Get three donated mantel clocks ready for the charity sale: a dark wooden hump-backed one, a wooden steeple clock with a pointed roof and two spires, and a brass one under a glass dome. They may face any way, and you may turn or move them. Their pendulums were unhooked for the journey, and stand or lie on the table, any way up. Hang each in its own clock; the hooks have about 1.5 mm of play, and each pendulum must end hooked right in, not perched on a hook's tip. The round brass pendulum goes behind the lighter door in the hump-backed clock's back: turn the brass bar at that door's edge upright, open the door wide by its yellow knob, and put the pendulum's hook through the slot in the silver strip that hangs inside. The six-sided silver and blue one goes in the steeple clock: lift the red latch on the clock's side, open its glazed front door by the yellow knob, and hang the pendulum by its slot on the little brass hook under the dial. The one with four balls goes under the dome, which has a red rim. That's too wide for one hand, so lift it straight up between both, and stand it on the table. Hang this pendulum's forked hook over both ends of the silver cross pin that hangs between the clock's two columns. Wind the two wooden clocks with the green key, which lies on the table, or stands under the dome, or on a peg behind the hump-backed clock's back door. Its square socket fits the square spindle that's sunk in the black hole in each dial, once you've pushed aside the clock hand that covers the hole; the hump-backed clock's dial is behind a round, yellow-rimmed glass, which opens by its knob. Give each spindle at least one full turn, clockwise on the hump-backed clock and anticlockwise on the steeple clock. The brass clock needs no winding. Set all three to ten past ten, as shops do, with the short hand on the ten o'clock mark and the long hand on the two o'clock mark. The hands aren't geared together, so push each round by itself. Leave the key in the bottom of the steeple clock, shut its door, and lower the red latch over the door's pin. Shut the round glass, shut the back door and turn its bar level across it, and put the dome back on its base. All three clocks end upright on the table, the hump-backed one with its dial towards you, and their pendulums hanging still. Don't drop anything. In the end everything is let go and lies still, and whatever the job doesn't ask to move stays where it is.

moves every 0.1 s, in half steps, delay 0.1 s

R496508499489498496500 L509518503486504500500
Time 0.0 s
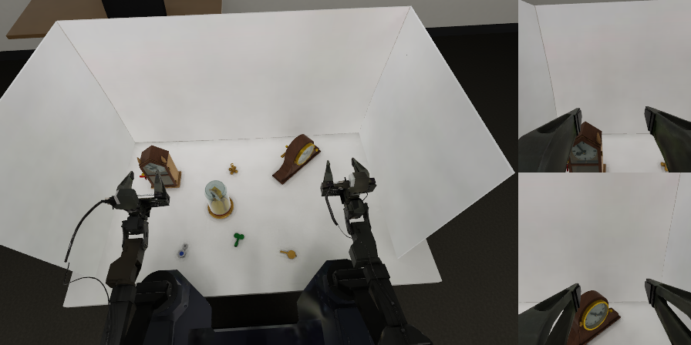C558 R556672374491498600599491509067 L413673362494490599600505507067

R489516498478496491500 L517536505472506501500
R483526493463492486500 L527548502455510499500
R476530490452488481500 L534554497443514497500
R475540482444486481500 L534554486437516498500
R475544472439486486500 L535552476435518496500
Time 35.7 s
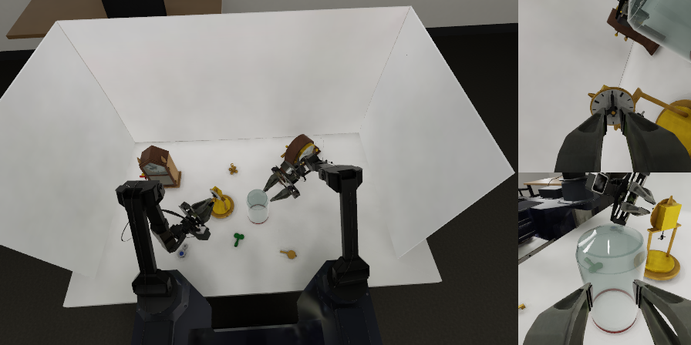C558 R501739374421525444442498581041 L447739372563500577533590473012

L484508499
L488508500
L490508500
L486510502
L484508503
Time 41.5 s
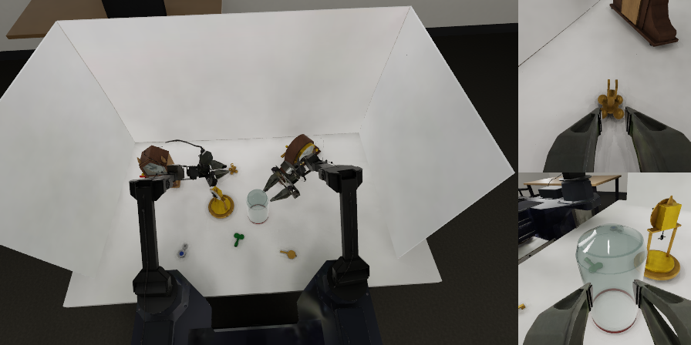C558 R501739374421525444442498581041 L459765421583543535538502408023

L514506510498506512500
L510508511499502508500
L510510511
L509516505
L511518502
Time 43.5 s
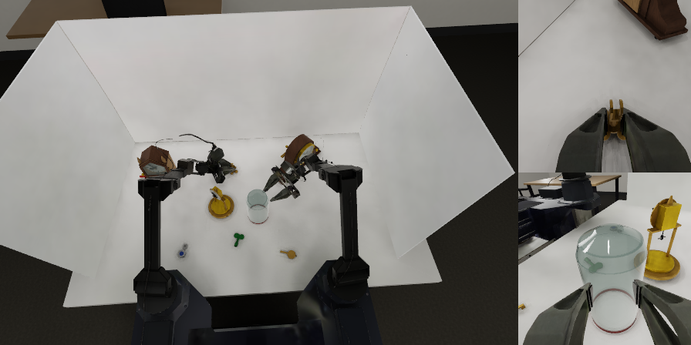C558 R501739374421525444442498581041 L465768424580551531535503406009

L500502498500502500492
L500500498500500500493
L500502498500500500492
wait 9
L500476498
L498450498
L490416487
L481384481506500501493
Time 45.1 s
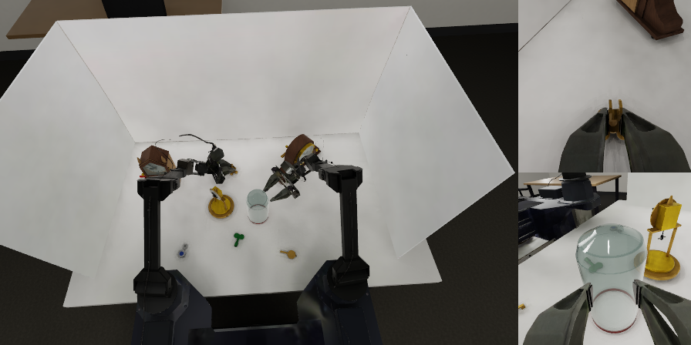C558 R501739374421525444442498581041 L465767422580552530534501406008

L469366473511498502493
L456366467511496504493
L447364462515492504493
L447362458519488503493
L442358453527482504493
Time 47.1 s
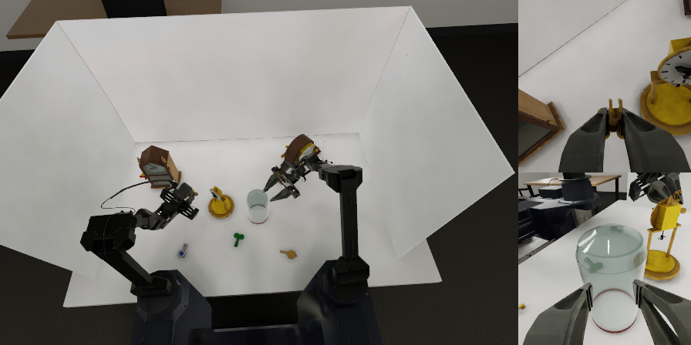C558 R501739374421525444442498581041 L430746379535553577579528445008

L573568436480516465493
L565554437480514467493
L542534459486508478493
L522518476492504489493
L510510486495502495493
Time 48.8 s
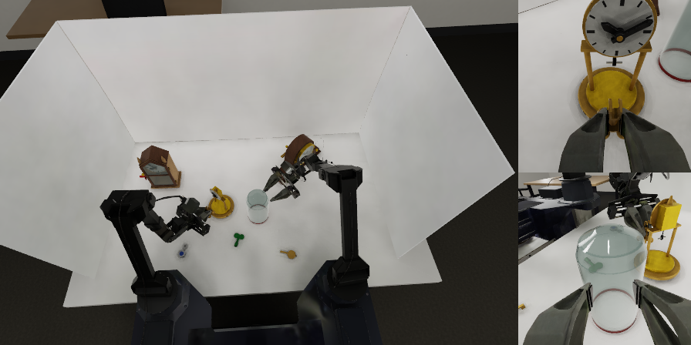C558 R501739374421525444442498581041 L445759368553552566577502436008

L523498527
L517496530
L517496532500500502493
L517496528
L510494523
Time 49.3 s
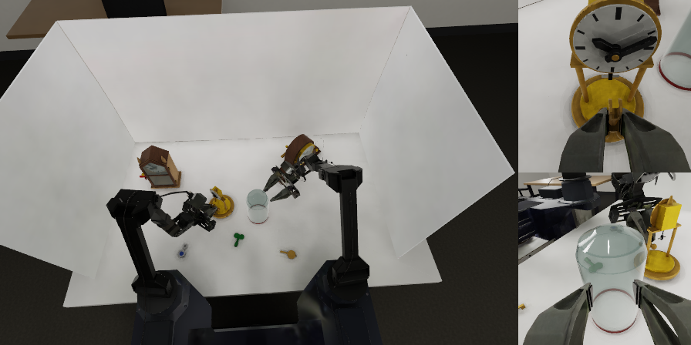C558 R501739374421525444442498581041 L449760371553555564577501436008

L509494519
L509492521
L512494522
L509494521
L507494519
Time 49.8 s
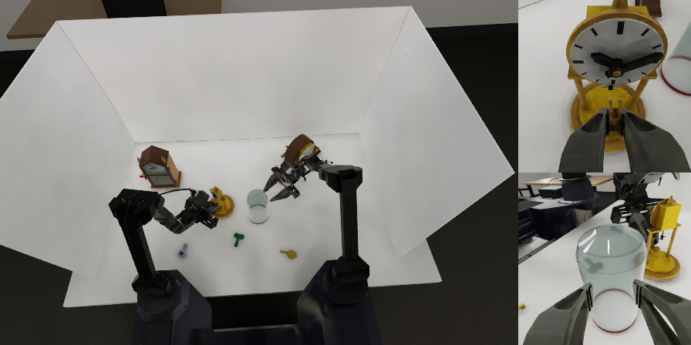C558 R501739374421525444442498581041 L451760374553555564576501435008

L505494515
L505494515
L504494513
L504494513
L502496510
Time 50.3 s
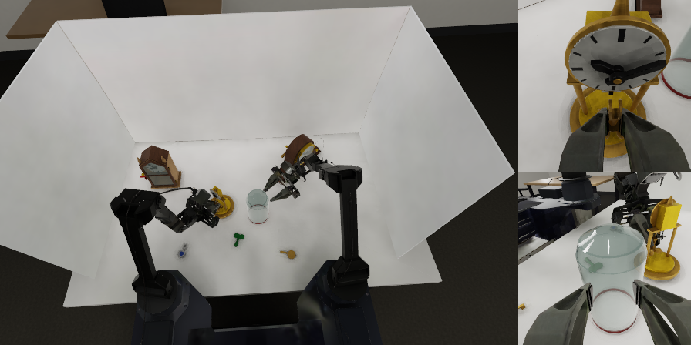C558 R501739374421525444442498581041 L452760375553555564576502436008

L502494512
L502494512
L502494512
L501496508
L501496506
L501496504
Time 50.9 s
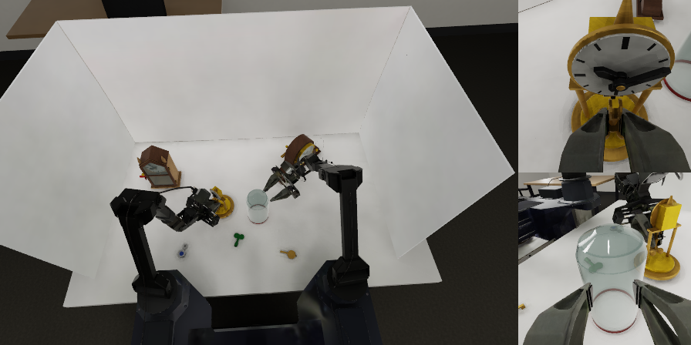C558 R501739374421525444442498581041 L452760376553555565576502436008

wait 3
L500496500
L500494500
L500494500
L500496500
L502496502
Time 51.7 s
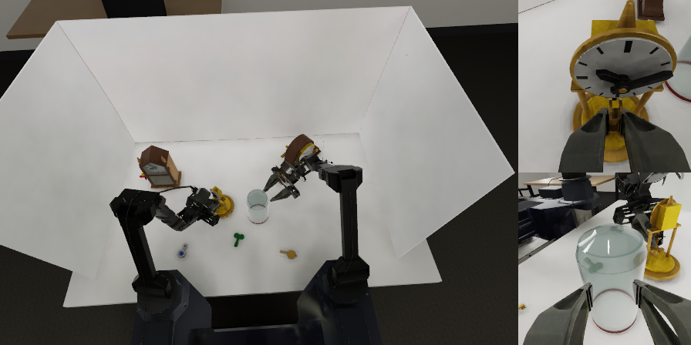C558 R501739374421525444442498581041 L452760376553555565577502436008

L503496504
L503496504
L503498504
L503498504
hold
hold
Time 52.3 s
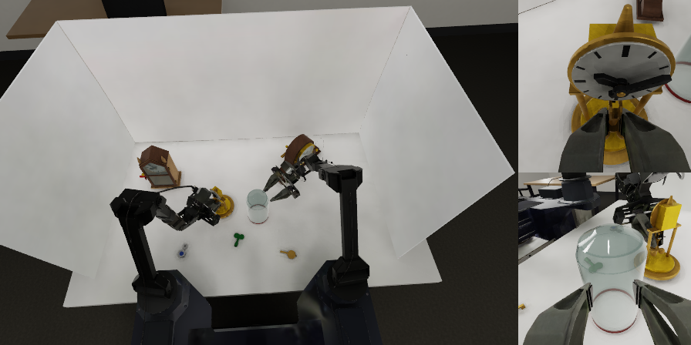C558 R501739374421525444442498581041 L453759376553555565576502436008

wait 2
L501498504
L503498506
L503498508
L505498505500498500493
L505500505
L507498505
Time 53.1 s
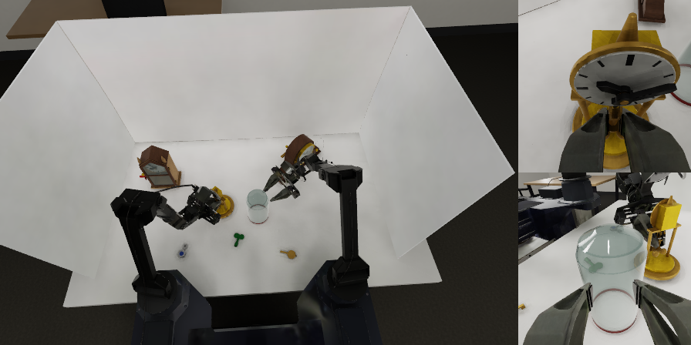C558 R501739374421525444442498581041 L453759378552555565577502436008

L505498507
L505498507
L503500506
hold
hold
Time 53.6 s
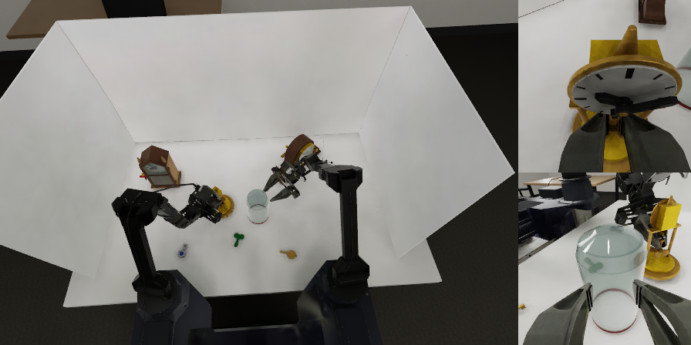C558 R501739374421525444442498581041 L454759379552555565577503436008

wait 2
L500504498
L500508498
L500510498
L500512498
L500514498
L500514498
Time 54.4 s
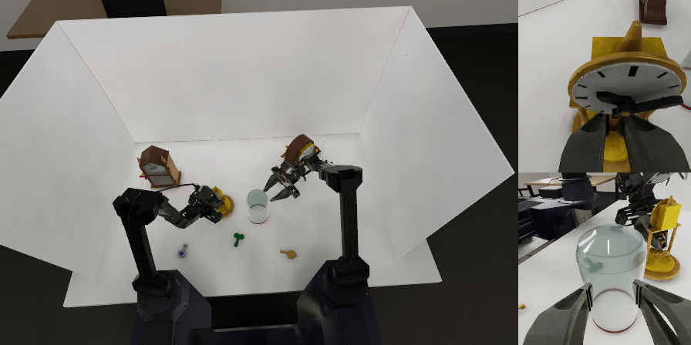C558 R501739374421525444442498581041 L454760379552555566577502437008

L500510498
L500506498
L500506498
L500506498
L500506498
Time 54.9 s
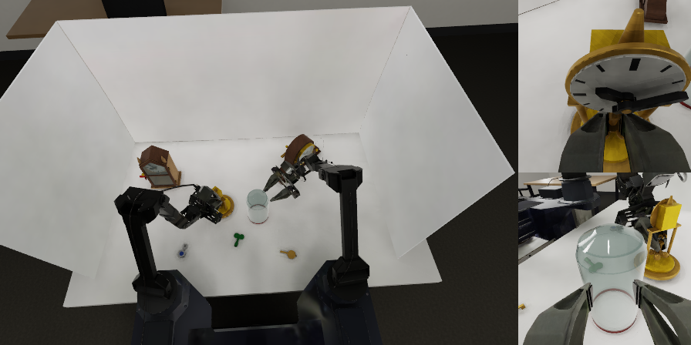C558 R501739374421525444442498581041 L454761379552555565577502437008

L500504498
hold
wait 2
L500502498
L500502500500500500517
L500502498500500500516
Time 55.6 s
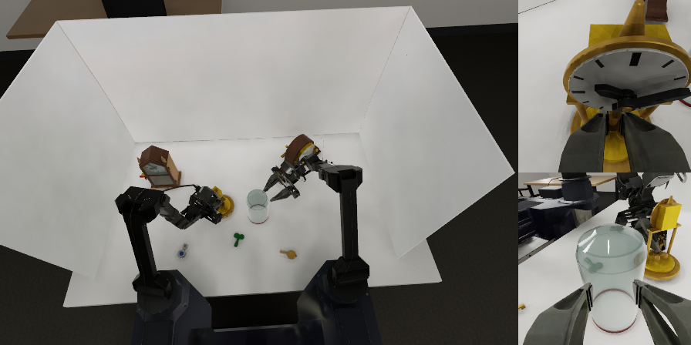C558 R501739374421525444442498581041 L454761379552555565577502436009

L500502498500500500513
hold
hold
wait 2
L490498485
L477498473
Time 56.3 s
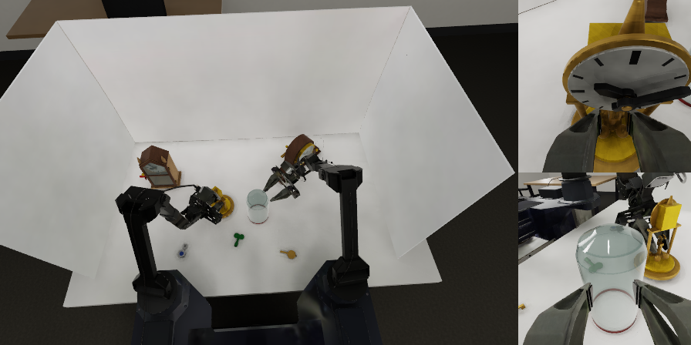C558 R501739374421525444442498581041 L454761379552555565577502436023

L480496479
L473490484
L473492482
L470492480
L475496486
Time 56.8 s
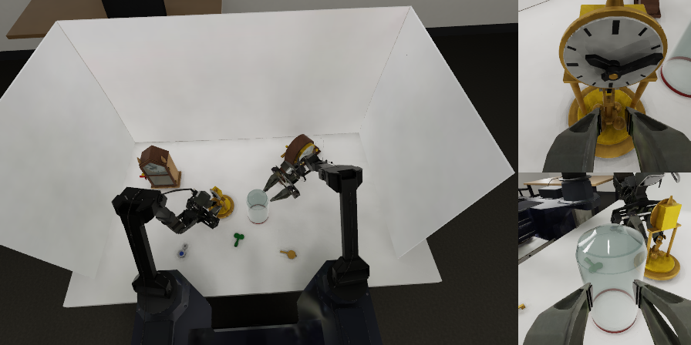C558 R501739374421525444442498581041 L452761374554554565576503435023

L477498485
L477500485
L479496485
L482492489
L482490489
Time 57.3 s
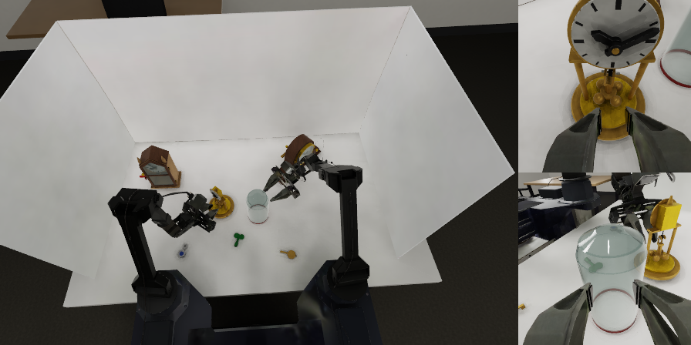C558 R501739374421525444442498581041 L449761371553555565576502436023

L484492490
L487492496
L492494499
L494494499
L494494501
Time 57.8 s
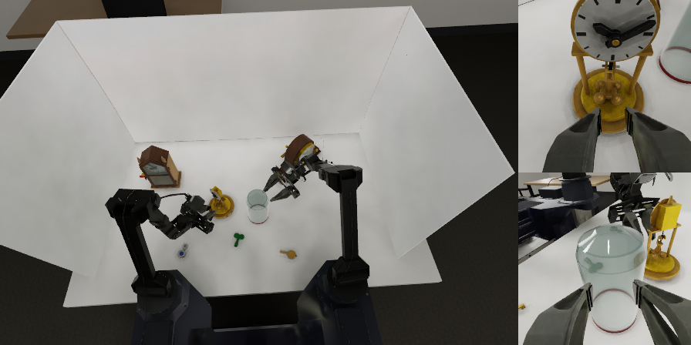C558 R501739374421525444442498581041 L447761369553555565576502436023

L494494501
L494494503
L496496501
hold
hold
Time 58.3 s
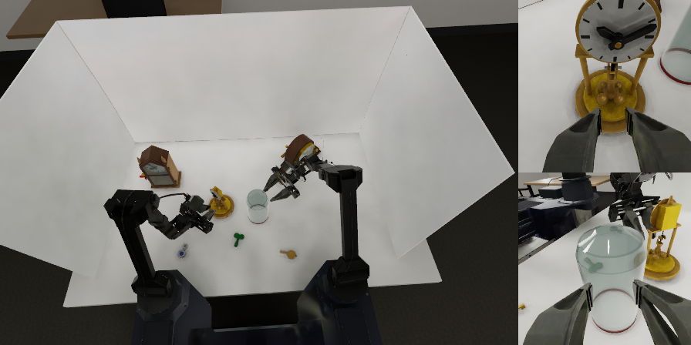C558 R501739374421525444442498581041 L447760369553554565577503436023

hold
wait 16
R500500502 L505490495492494499500
R500502502 L513476490483486497500
R501502506 L524458474477480496500
R501504504500498500500 L532444462475476496500
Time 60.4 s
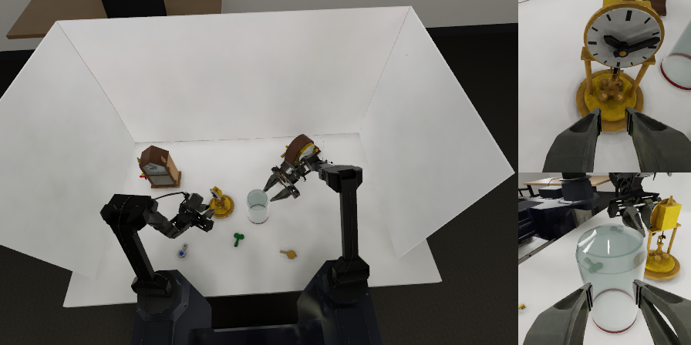C558 R501739374421525444442498581041 L447757368549558565581497442023

R501504504 L539432451481482497500
R501504506500496498500 L542428445488488498500
R501504506 L556430446507510505511
R501504506 L569432450524530510511
R501506504 L576448471536544512511
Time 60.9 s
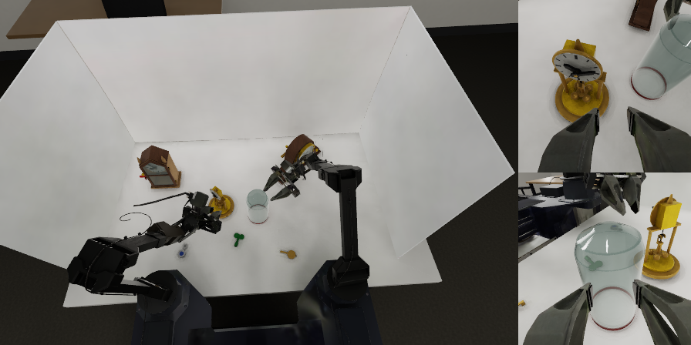C558 R501740374422525443440498580041 L457741358545561565585493447031

R501504506500498500500 L578466491542548511505
R501506504 L579492512541544501500
R501504506500498500500 L583510523539542494500
R501504506500496498500 L575526526529532481500
R501504506 L567536524518524475500
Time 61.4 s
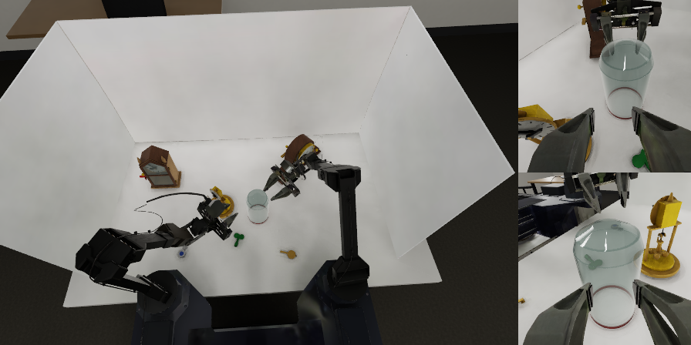C558 R501740375423525442439498579041 L472737358565543563563515424038

R501504504 L549548516503514467500
R501504504 L535556515494506462500
R500504502 L520538511494502475500
L507520507498502488500
L505508503
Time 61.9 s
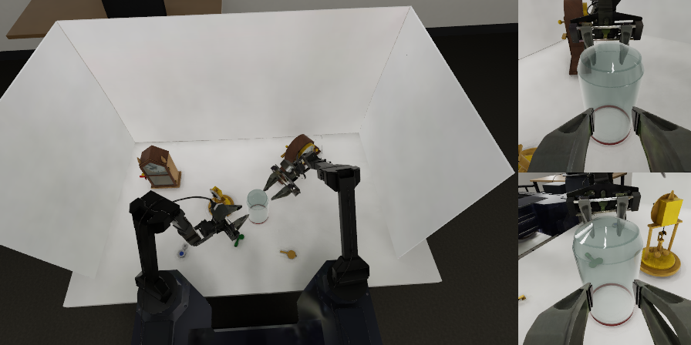C558 R502741376424526441438498579041 L481746360577527557559504419038

L501506504
L503504504
L501504504
L501504504
hold
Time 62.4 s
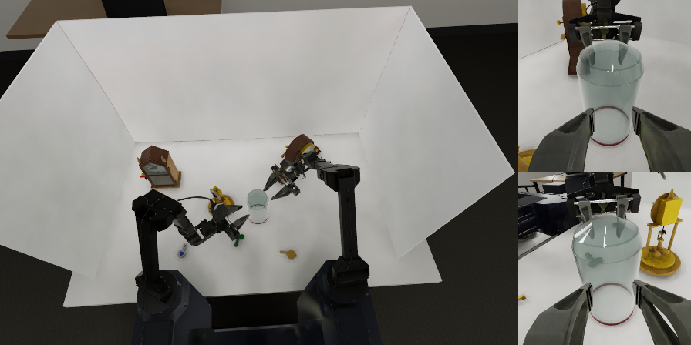C558 R502741376424526441438499579041 L482746361578526557558503419038

hold
hold
hold
R498500498 L505500503
R495500497 L509500507
R495500497 L511500506
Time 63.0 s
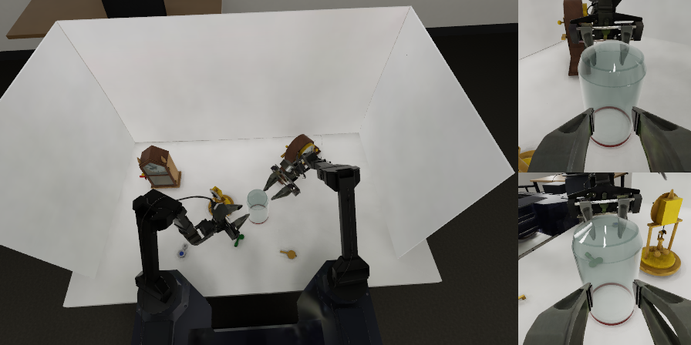C558 R502741376424526441438499579041 L482746362578526557558503419038

R493502495 L515502504
R491502493 L517502505
R491502491 L516502501
R491500493 L512502498
R493500493 L508502497
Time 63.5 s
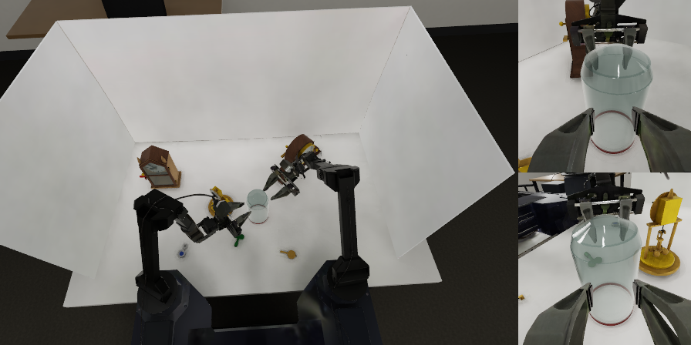C558 R501742376424526441439498579041 L483746364578526558559504419038

R495500493 L507500495
R497502492 L505500495
R495500493 L505500495
R495500495 L505500495
R497500494 L504500497
hold
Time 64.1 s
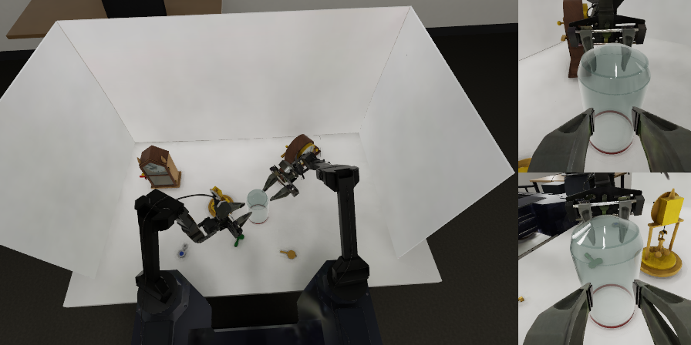C558 R500742375424526441438499579041 L484747363578526557558503419038

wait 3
R498496498 L504500501
R498496500
hold
hold
R489496494 L508498509
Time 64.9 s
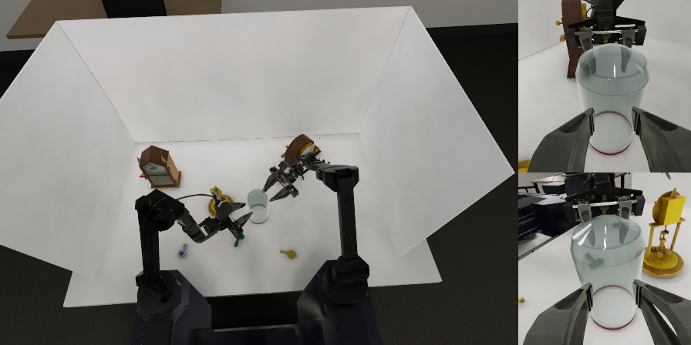C558 R500742375424526441438499579041 L485747363578526557558503419038

R487498492 L510498511
R486496490 L508500509
R486496488 L505498505
R486496488 L505500503
R486496488 L502500502
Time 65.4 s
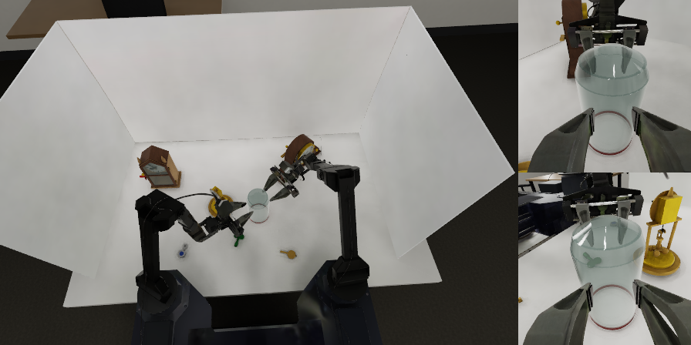C558 R500742375423527442440499580041 L485747364578526557558503419038

R486468490 L502470502
R486440488 L502442502
R486418490 L502416502
R486410490498494502500 L502410498
R486412488498494502500 L502410498
R486412486498494502500 L500410498
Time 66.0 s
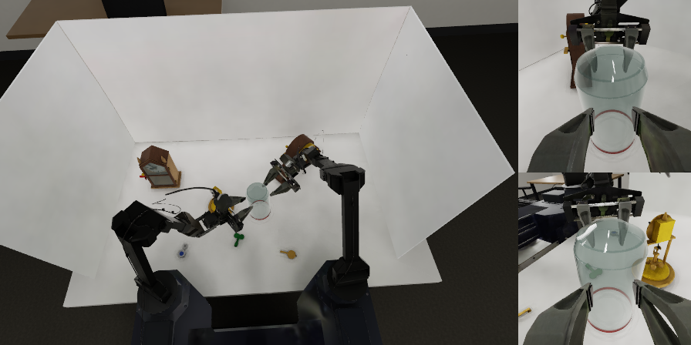C558 R501730375423527442440498580041 L485735365577527557559502419038

R486412488 L502410500
R484412488 L502410502
R484410490 L505410505
R485410492 L505406507
R483408493 L505406507
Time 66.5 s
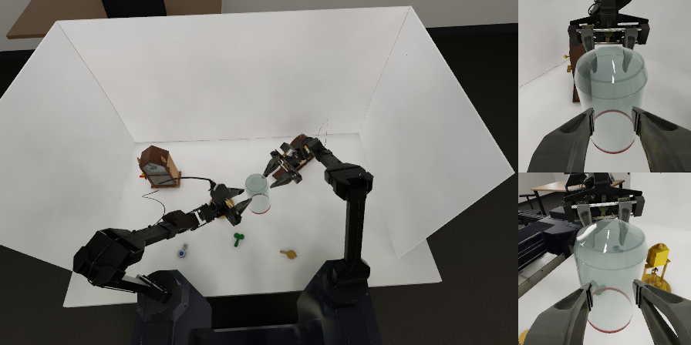C558 R500712374423526442440500580041 L485718364578528557559501419038

R483406493 L505404507506500499500
R463418498 L486414512506500499500
R445430501 L468428515506500501500
R422454505 L445452521508500501500
R410472507 L433472523508502501500
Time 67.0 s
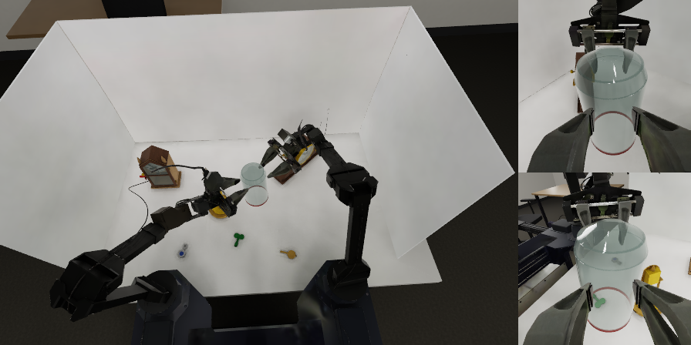C558 R497697376423526442440500580041 L482702365577527557560501420039

R400488508 L427484524506502501500
R396498507 L423494523
R395500505498494500500 L422496521
R395500503498494500500 L422496521
R425498498498494502500 L450496514
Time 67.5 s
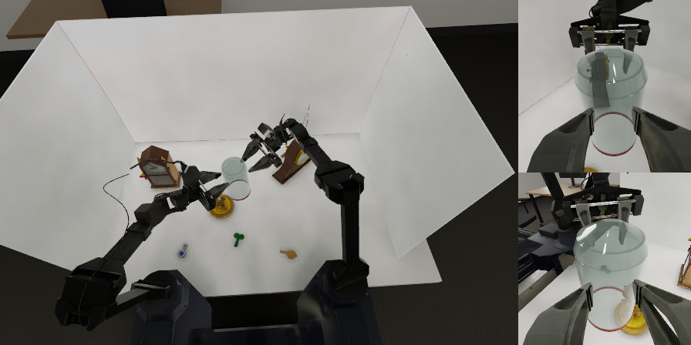C558 R480695380423527443440499580041 L465700369577526558559503419039

R431498497498494502500 L456496515
R433498497 L456494517
R427498498 L454496516
R444498493 L472494515
R448498492 L478496514
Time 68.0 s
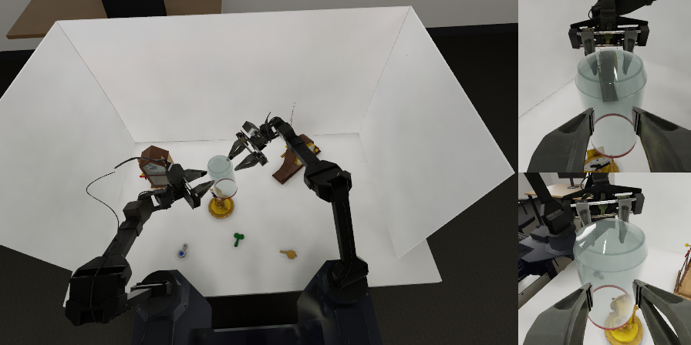C558 R470696382423527442439499580041 L454700371577526558559504420039

R450496492 L480496513
R450496490 L480496513
R451496488 L482496513
R453496487 L485496510
R453496485 L486496512
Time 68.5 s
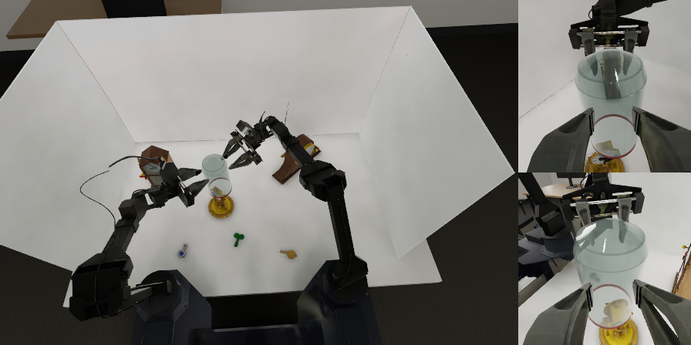C558 R465696383423527442440499580041 L450700373577526558559503420039

R455494485 L486496512
R455494485 L487494510
R459494482 L493494509
R464496479 L497496509
R466496479 L503496508
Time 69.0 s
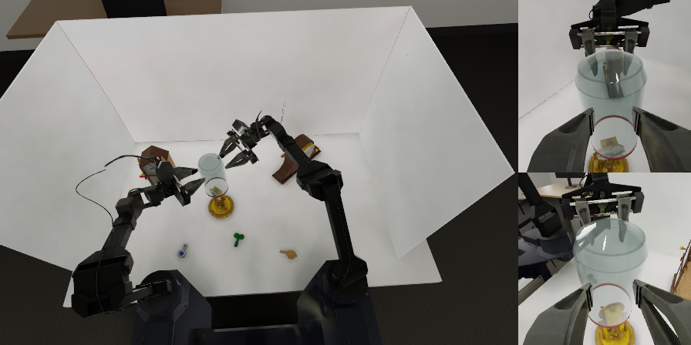C558 R462696384423527442440499580041 L447700373577526558560503420039

R468494479 L503496506
R468494479 L503494506
R468494479 L503494506
R470494479 L503494506
R468496479 L503494506
R468494479 L503494506
R468494477498494502500 L503496506
R468496477498494502500 L503494506
R468494477498494502500 L503494506
R468494477 L503494506
R468496479 L503494506
R468494477498494502500 L503494506
R470496479 L503494506
R464500477500494502500 L499500506
R460504476505494503500 L495508505506500499500
R460516476507494503500 L495520505508500499500
R461528474507494503500 L496532503506500497500
R463540472502494502500 L500540502
R465546471498492500500 L502546500
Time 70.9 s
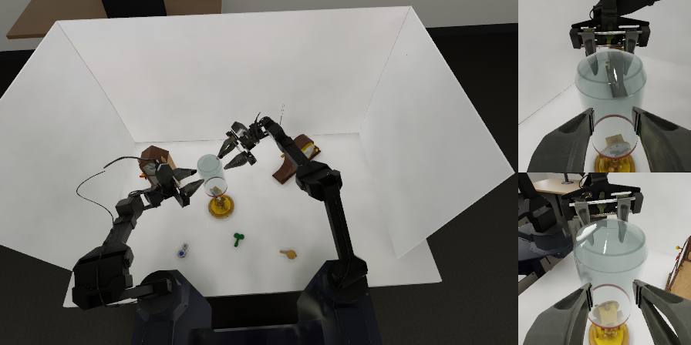C558 R461699385422529444441495580041 L445703374577524559559507420039

R467550471496492501500 L504548501
R469552471498492500500 L506550499
R469552471498494500500 L504548501
R469550471498492500500 L506550499
R469552471496492501500 L506548499
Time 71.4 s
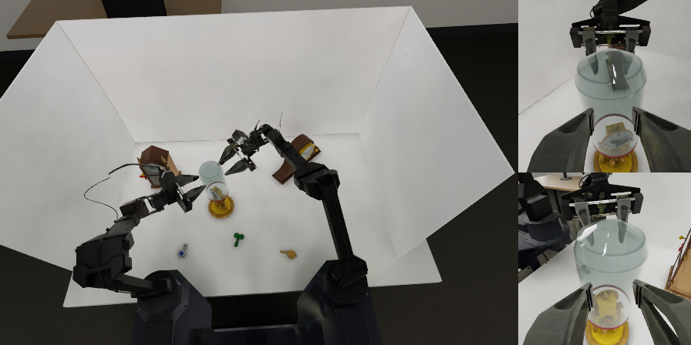C558 R460709385422530445441495580041 L445714374577524559559507420039

R469550471496492501500 L508548499
R471552470496492501500 L508548497
R471552470496492501500 L506548497
R471552470498492500500 L506548499
R471552470498492500500 L508550497
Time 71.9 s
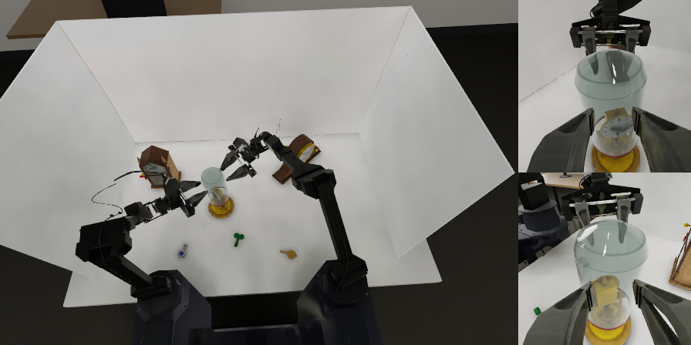C558 R460719385422529444441495580041 L445724374577524559560507420039

R473534470498492500500 L508532497
R473532470496492501500 L508528497
R473530470498492502500 L508528497
R473532470498492502500 L510528496
R473522470498492500500 L508520497
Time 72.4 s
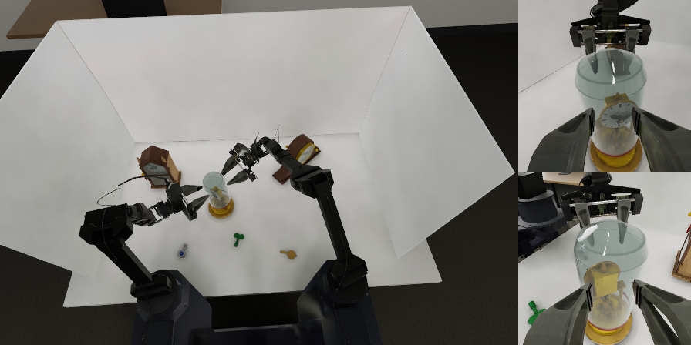C558 R460726385422530445441495580041 L445732374577524559559507420039

R473520470496492501500 L508516497
R473520470496492501500 L508516497
R473522472498492502500 L508516497
R473522472498492502500 L508516497
R473520472498492500500 L508516497
